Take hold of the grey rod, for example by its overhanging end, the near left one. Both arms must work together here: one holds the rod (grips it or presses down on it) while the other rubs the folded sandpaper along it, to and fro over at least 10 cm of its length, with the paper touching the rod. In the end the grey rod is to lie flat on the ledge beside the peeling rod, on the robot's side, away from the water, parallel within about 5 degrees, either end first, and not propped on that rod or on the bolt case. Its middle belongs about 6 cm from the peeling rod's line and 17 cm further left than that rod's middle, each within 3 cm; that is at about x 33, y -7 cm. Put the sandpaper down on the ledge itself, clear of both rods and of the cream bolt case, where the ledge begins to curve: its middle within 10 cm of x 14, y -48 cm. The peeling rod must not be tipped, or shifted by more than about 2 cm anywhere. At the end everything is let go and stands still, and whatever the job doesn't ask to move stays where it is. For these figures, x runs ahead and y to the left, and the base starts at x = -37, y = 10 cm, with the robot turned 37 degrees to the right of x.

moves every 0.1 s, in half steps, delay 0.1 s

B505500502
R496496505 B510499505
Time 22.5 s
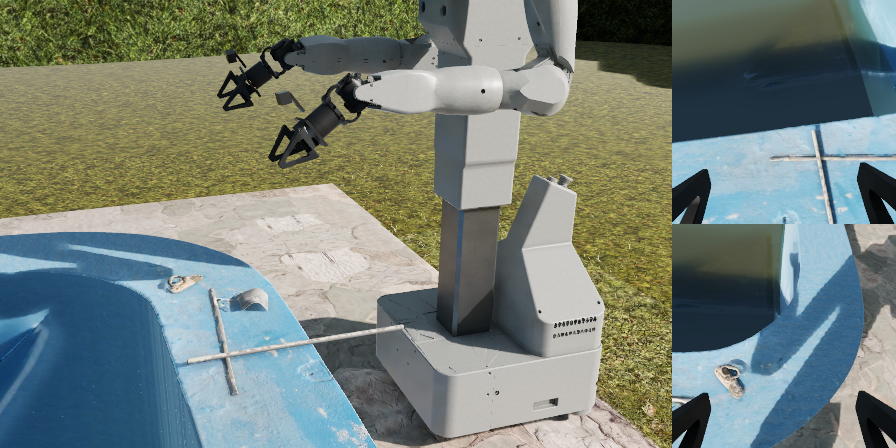C520 R421602766419557486472484595089e569576802 L468605626426560470472513595089e611576679 E500569

R496496505 B515499507
R494496504 B518499508
R497496503 B520499509
R497496501 B520498509
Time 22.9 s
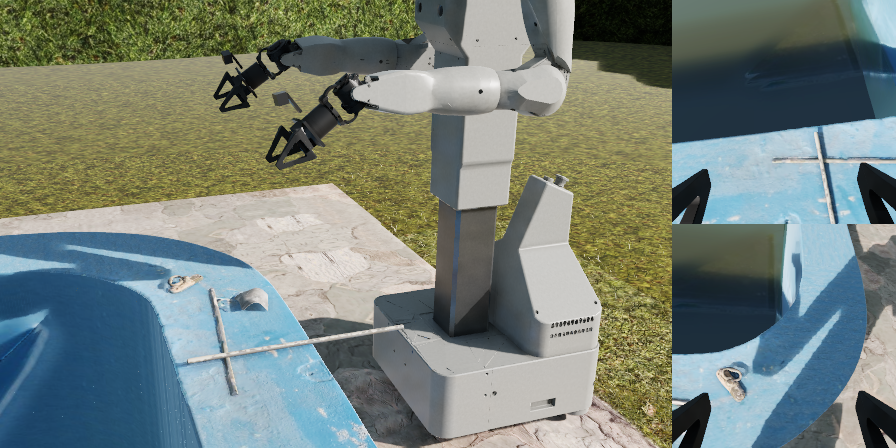C520 R417602763420557484470484594089e565576801 L466605624426560469471513595089e608576678 E500569

B520498509
B520498509
B520498509
B520498509
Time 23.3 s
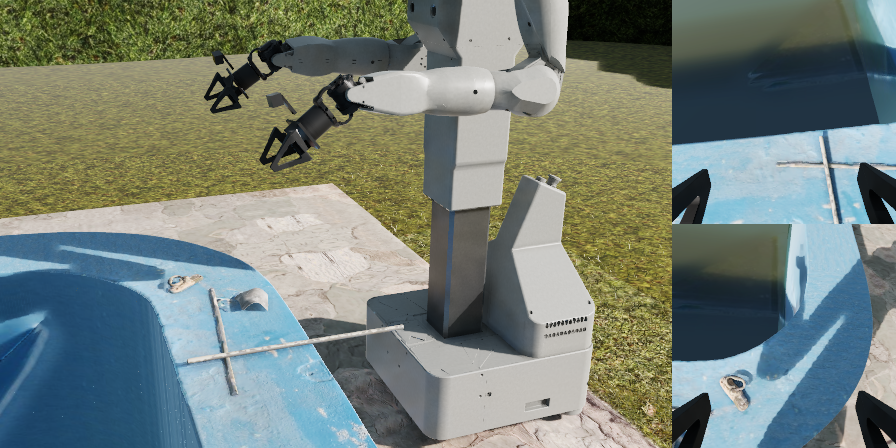C520 R412601758420557483468484594089e559576799 L464605620427560468469513594089e605576677 E500569

B520498509
B520498509
B520497509
B520497509
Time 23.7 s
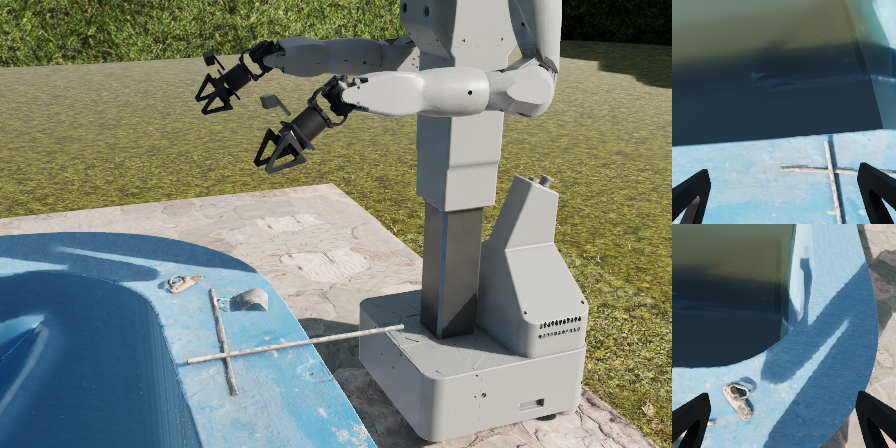C520 R407601753420557481467484593089e553576797 L461605616427560466467513594089e601576676 E500569

B521497509
B521498509
B521498509
B520498509
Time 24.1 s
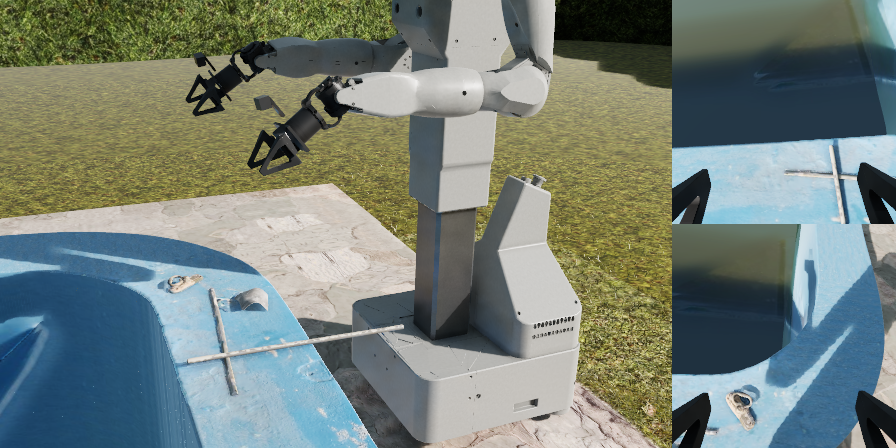C520 R401601748421557480465484592089e547576795 L459605613428560465466513593089e597576675 E500569

B520498509
B520498509
B520498508
B520498509
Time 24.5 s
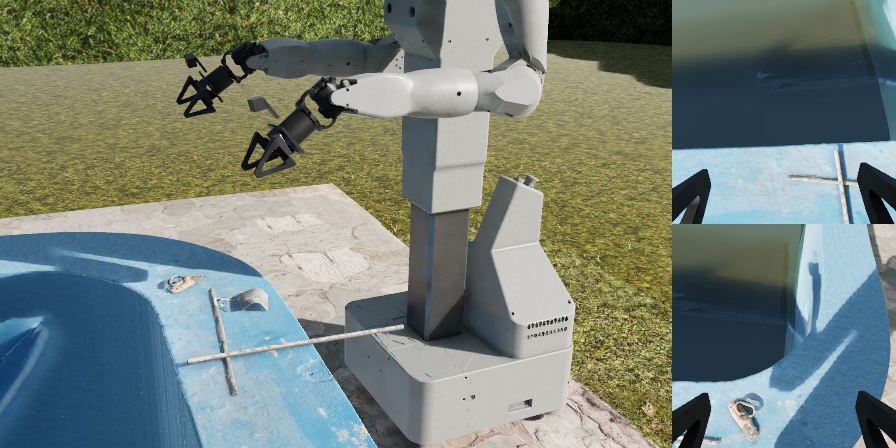C520 R396601744421557478463484592089e541576793 L456605609429560464464513592089e594576674 E500569

B520498509
B520498509
B520498509
B520498509
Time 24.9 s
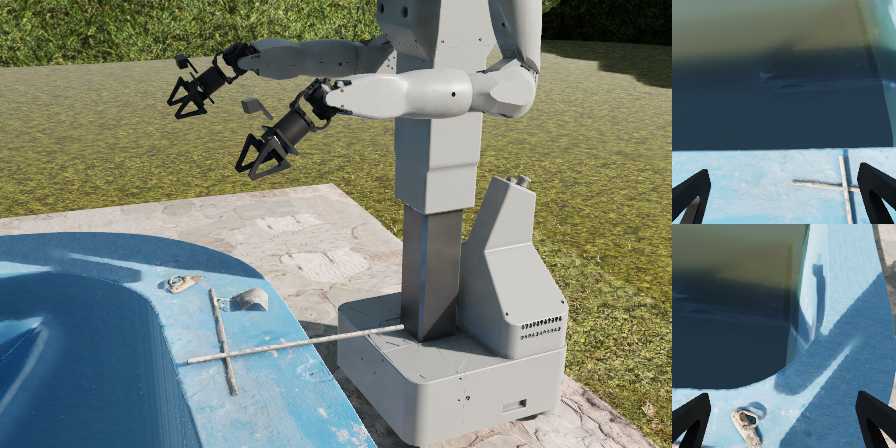C520 R391601739421557477461484591089e535576791 L454605605429560462462513592089e590576673 E500569

B520499509
B521499509
B521499509
B521499509
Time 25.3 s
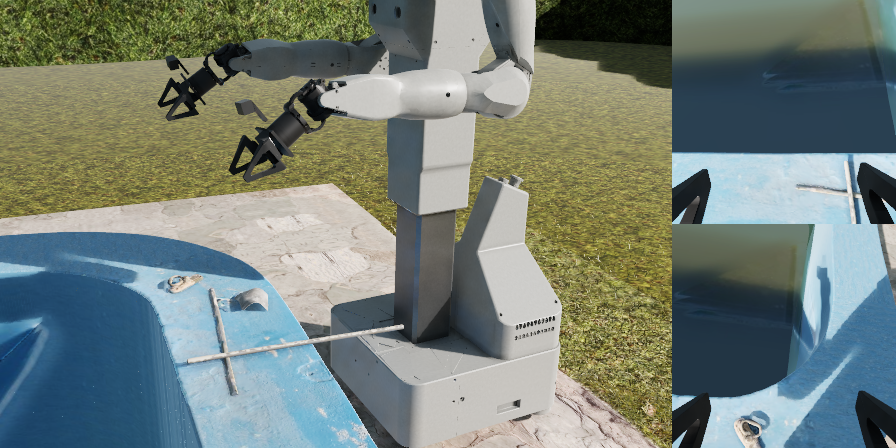C520 R386601734422557475460484590089e529576789 L451605601430560461460513591089e586576672 E500569

B521499509
B520499508
B520499508
B520499509
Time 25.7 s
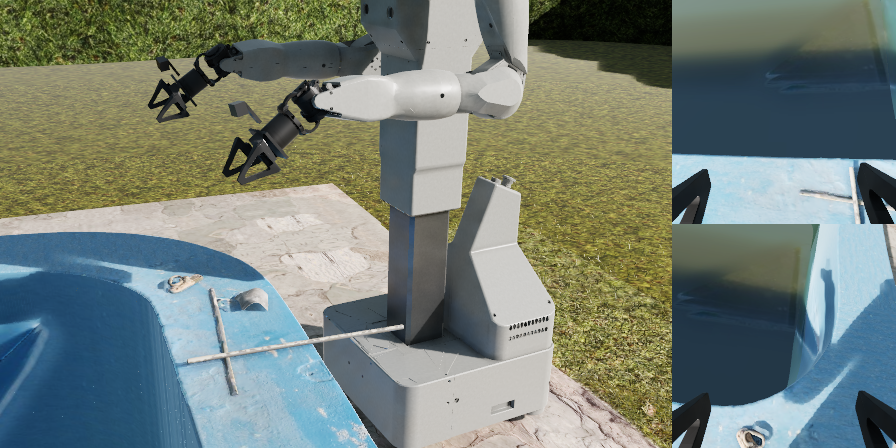C520 R382601729422557474458484589089e523576787 L449605598431560460459513590089e583576671 E500569

B520499509
B520499509
B520499509
B520499509
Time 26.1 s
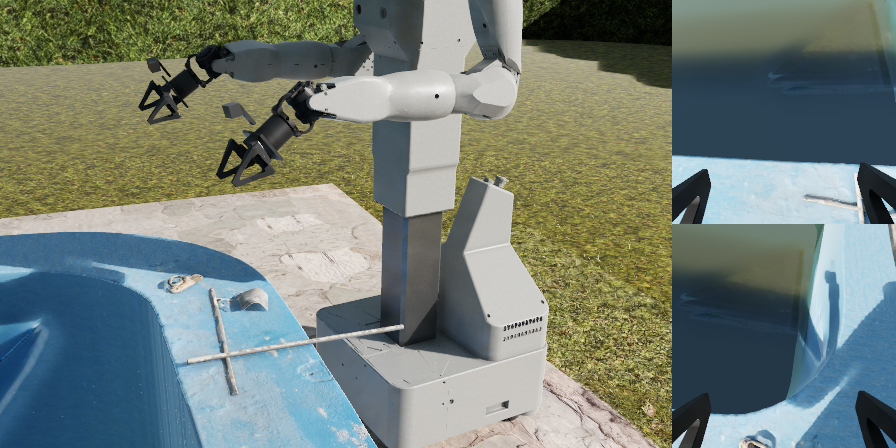C520 R377601724423557472456484588089e518576784 L447605594432560458457513589089e579576669 E500569

B521500509
B521500509
B521500509
B521499509
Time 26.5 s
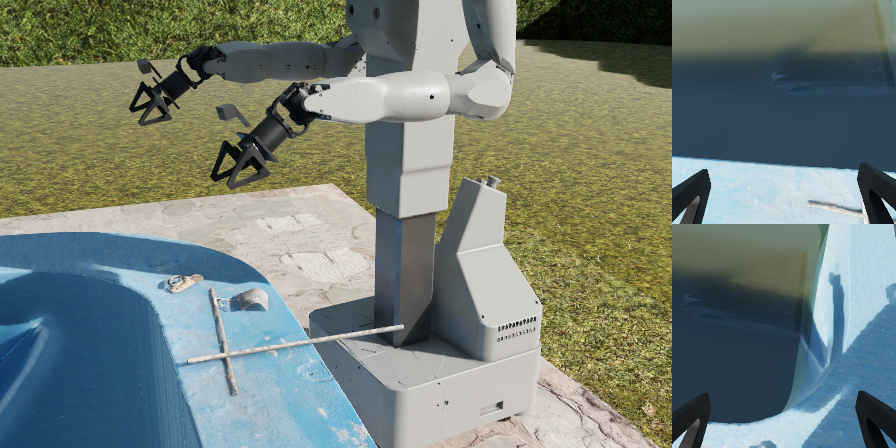C520 R372601718423557471455484588089e512576781 L445605590432560457455513588089e575576668 E500569

B520499508
B520499509
B520499509
B520499509
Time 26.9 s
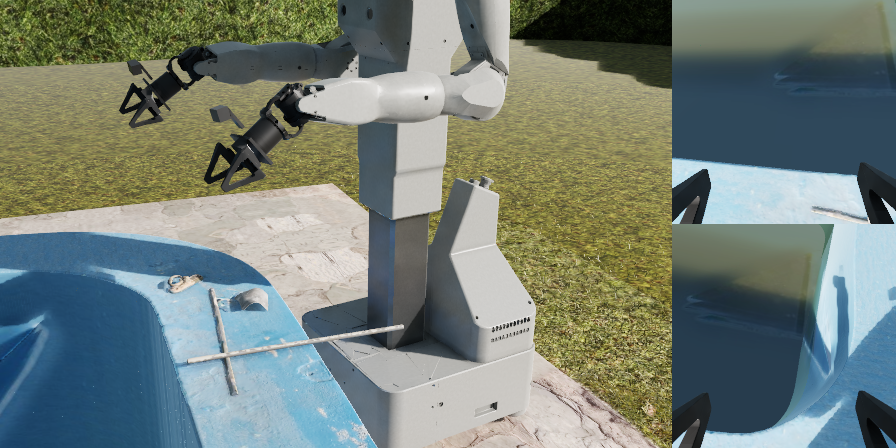C520 R368601713424557469453484587089e506576779 L443605586433560456454513588089e572576666 E500569

B520499509
B520499509
B521499509
B521499509
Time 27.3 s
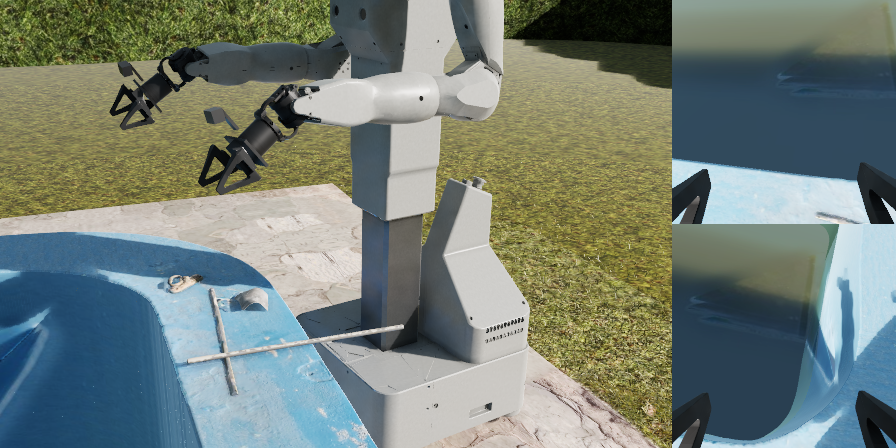C520 R364601708425557468451484586089e500576776 L441605582434560454452513587089e568576665 E500569

B521499509
B521499509
B520499509
B520499508
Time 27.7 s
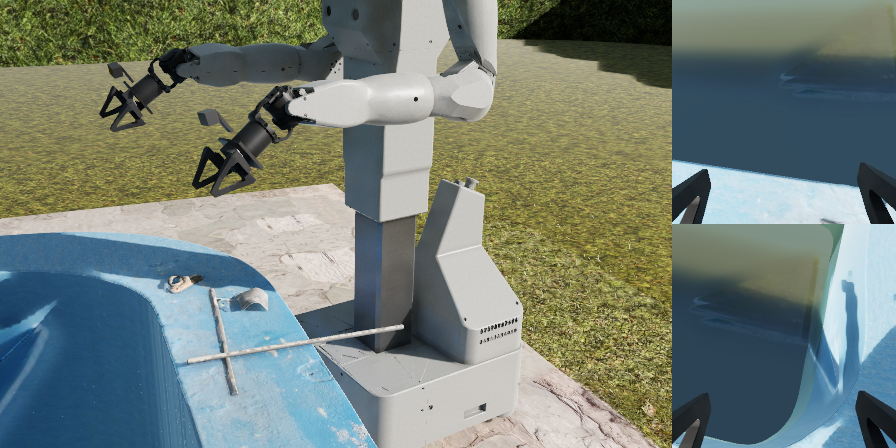C520 R359601702425557466450484585089e495576773 L439605578435560453450513586089e565576663 E500569

B520499508
B520499509
B520499509
B521499509
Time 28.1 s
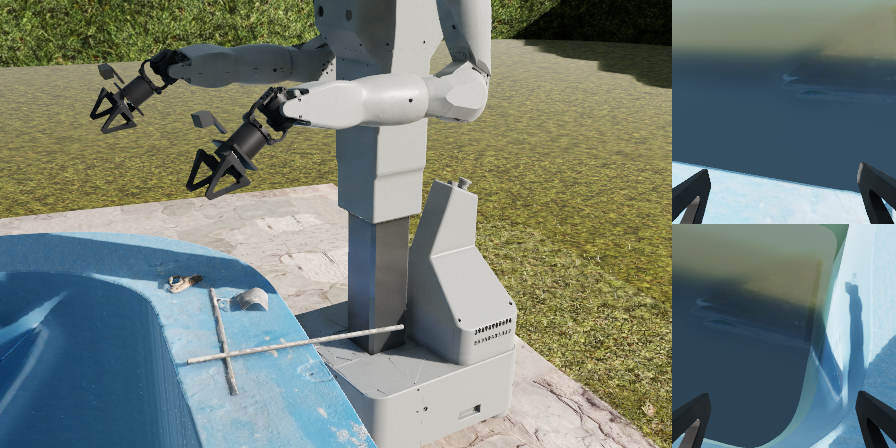C520 R355601696426557465448484584089e489576770 L437605574436560452449513585089e561576662 E500569

B521499509
B521499509
B521499509
B520499509
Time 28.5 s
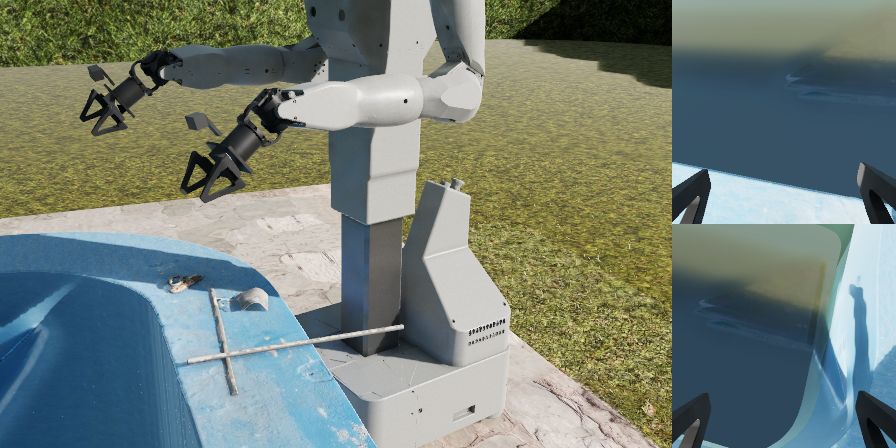C520 R351601691426557464446484583089e484576767 L435605570437560451447513584089e558576660 E500569

B520499509
B515500506
B510500503
B506500501
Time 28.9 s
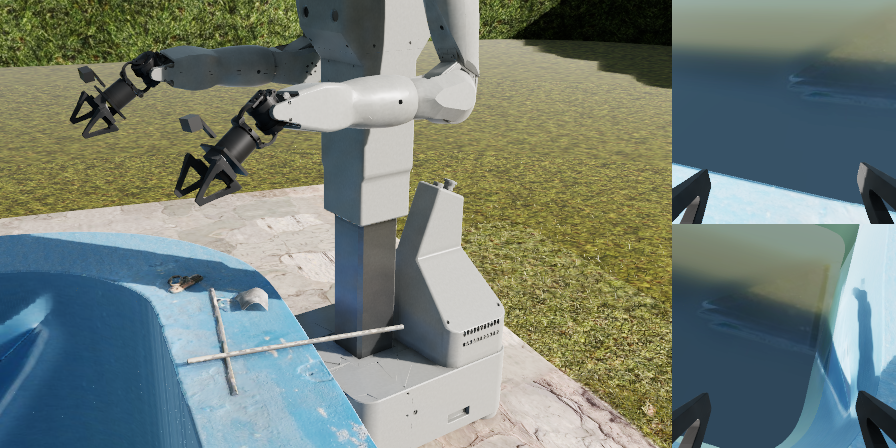C520 R348601686427557463445484582089e480576764 L434605566438560450446513583089e555576658 E500569

hold
hold
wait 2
R507508500501498498500 L505508506
R515516503501494498500 L510516514501500498500
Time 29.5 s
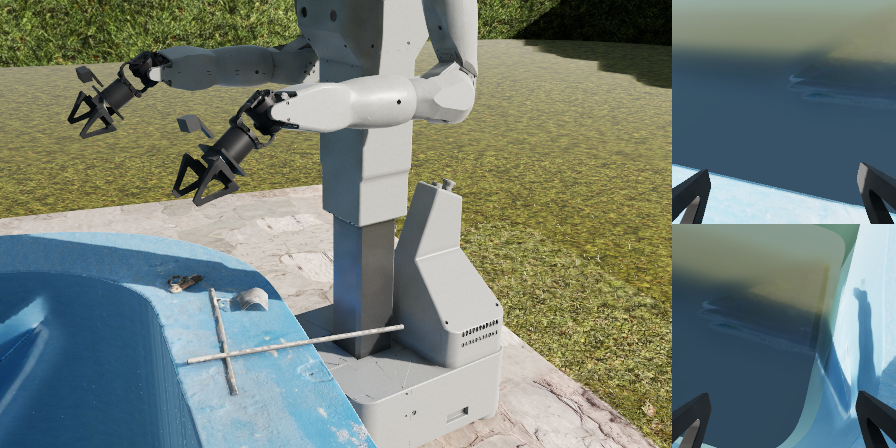C520 R347601686427557463445484582089e479576765 L433605566437560450446513583089e555576659 E500569

R531534507504488498500 L521534529503502495500
R546552510508484496500 L532550542506502495500
R538546512508488496500 L525542537505502496500
R538544512505488496500 L526544540505502493495
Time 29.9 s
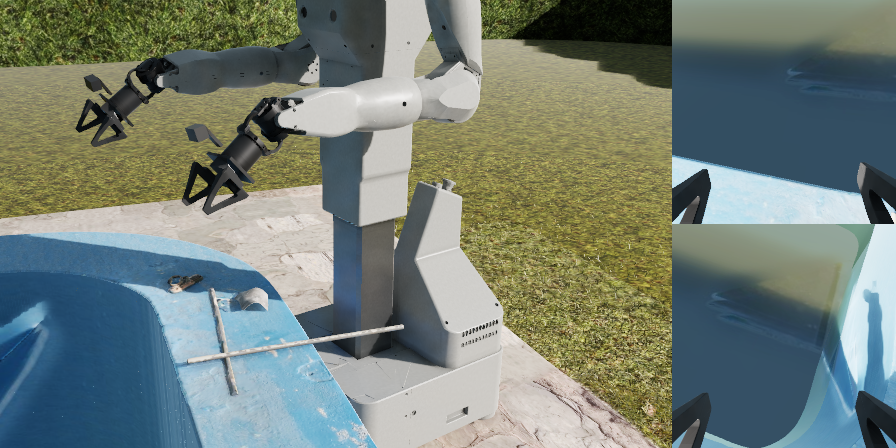C520 R354609687432560458438483577089e481576771 L438613572439563452447512584089e559576662 E500569

R541544507505486496500 L526546543505502493495
R549554510508482496500 L530550548506502495500
R534540511507490497500 L523536533
R531540514505490496500 L523538533503502495500
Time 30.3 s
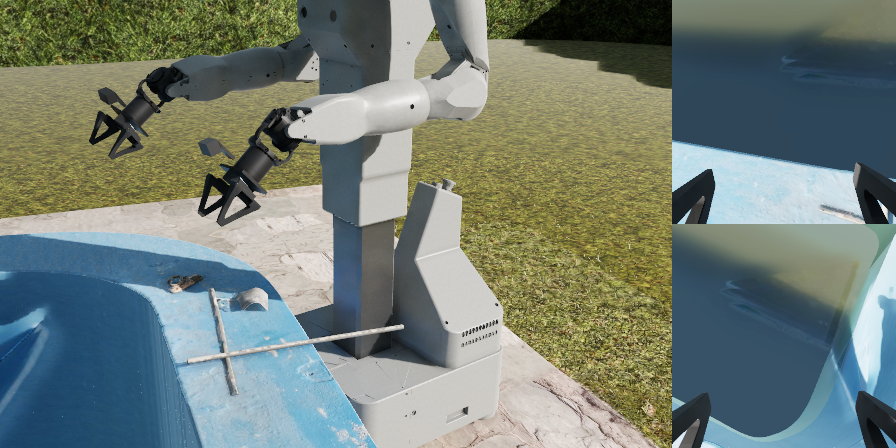C520 R363617687438563454430482569089e483574777 L443621580441567455448511585084e564576666 E500569

R539544510506486495500 L525542537502502497500
R548552511508482496500 L531550546503504495500
R534544514507490497500 L526540535505502493500
R532542513505490496500 L526540533505502493494
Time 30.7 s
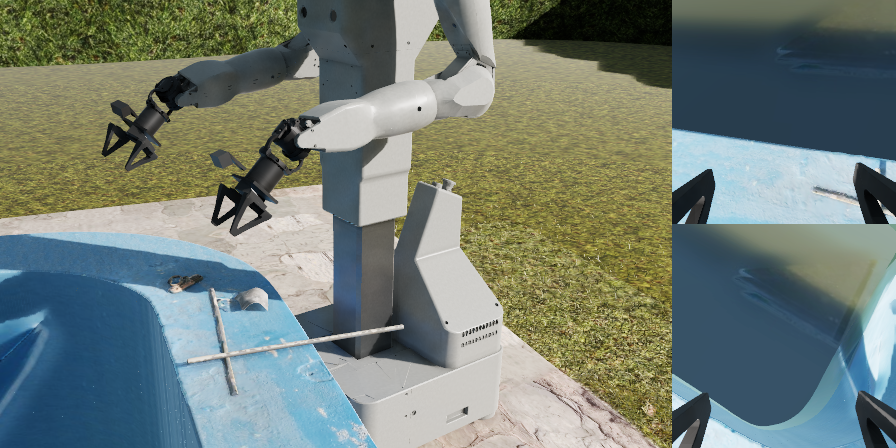C520 R370625689444566451424482562089e484573783 L448629587442570458450511586084e568575670 E500569

R540546509506486495500 L524540536503502495494
R550554508508482496500 L532550544505502493500
R531540514507490497500 L524540536505502496500
R532540513506488495500 L525540534505502496500
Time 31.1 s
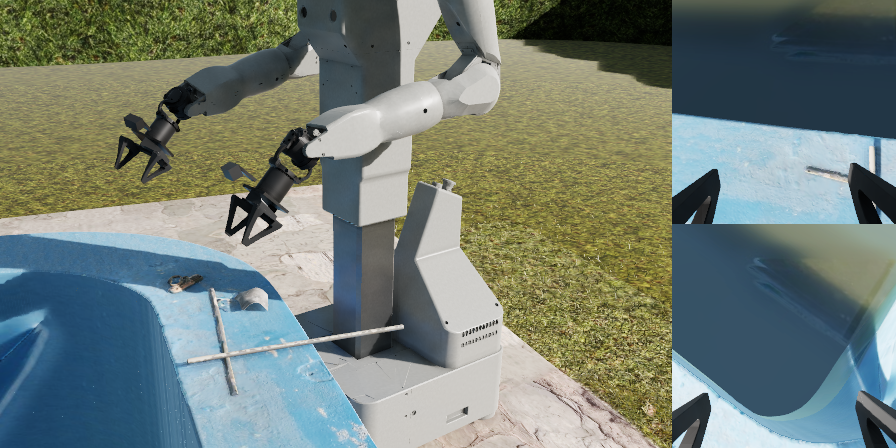C520 R377633690450570448418482555089e484572788 L453636593444573461452510587078e572574673 E500569

R540546509506484495500 L525542537503502495500
R546552510508482496500 L531550546505502493500
R529538515507490497500 L524538536503502495500
R532538513505490496500 L524540536503502495494
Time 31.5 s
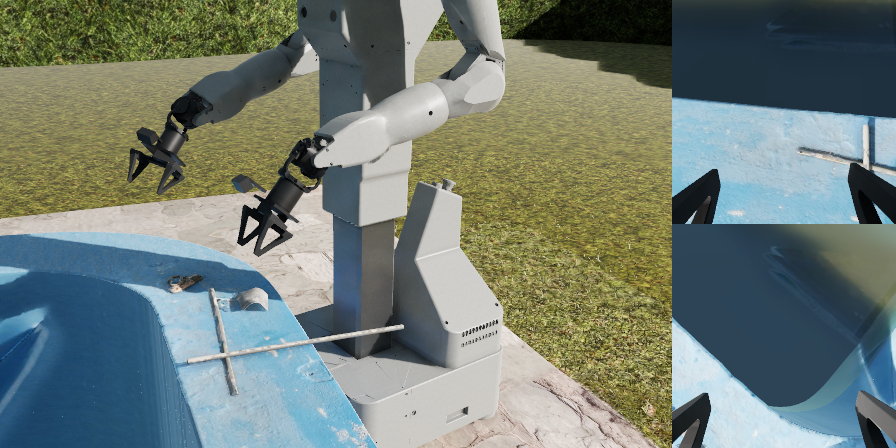C520 R385641691457573446413483546089e484570792 L458644600445575463453509588078e575573676 E500569

R540544509505486496500 L528542537503502495494
R551556511508482496500 L534550543505502493500
R532540513505490496500 L523538533503502495500
R530538513505490496500 L524538536503502495500
